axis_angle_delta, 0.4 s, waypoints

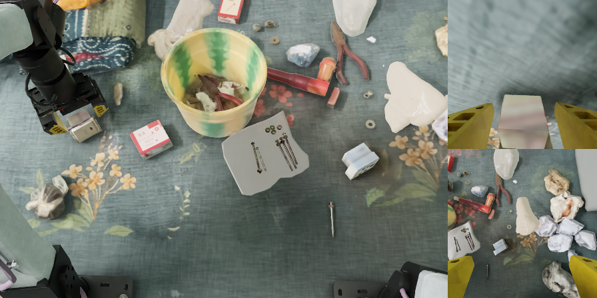R 276 -308 317, 49 -2 -87, 1 -100 2, 94. L 316 294 23, -13 -4 -99, 52 -85 -4, 61. Camera -6 -7 690, 37 4 -93, 3 -100 -3

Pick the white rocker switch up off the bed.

left position: 0.0 0.2 -0.3; rotation: 0.88 -0.06 -0.47 0.9
